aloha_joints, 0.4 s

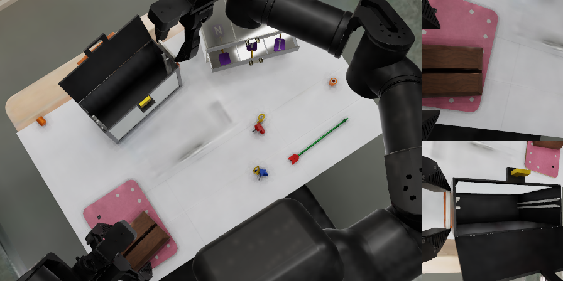R joints -56 -34 61 -69 -1 17 76, 535 -120 151, -7 43 -90, 99 15 -1, 56. L joints -53 77 -99 -135 36 46 -9, 211 196 56, 8 -30 -95, -97 -23 0, 108. Camera 145 22 1338, 14 -9 -99, -54 -84 0
[-0.918, 1.350, -1.720, -2.349, 0.629, 0.795, -0.165, 1.00, -0.970, -0.592, 1.061, -1.205, -0.023, 0.291, 1.328, 0.52]

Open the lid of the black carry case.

[-0.918, 1.350, -1.720, -2.349, 0.629, 0.795, -0.165, 1.00, -0.960, -0.578, 1.066, -1.174, -0.018, 0.265, 1.315, 0.14]
